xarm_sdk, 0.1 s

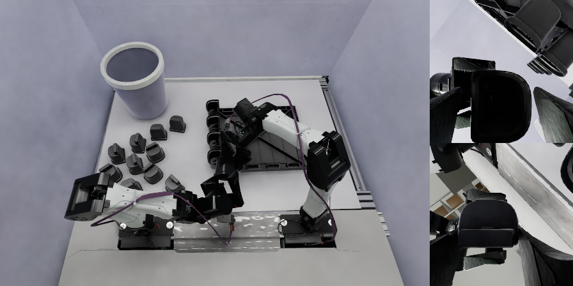R 176 0 189, -42 68 -60, 0 -66 -75, 64. L 139 0 172, 66 -56 -50, 12 74 -66, 86. Camera -169 45 960, 49 0 -87, -2 -100 -1
right.set_servo_cartesian([175.7, -0.1, 189.1, -128.4, 15.8, 19.2])
right.set_gripper_position(627)
left.set_servo_cartesian([139.4, -0.5, 172.2, -127.2, 33.6, -153.3])
left.set_gripper_position(846)

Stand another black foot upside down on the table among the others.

right.set_servo_cartesian([224.5, 19.6, 190.3, -133.7, 4.9, 18.4])
right.set_gripper_position(223)
left.set_servo_cartesian([116.1, 18.2, 145.9, -130.2, 29.1, -152.7])
left.set_gripper_position(850)
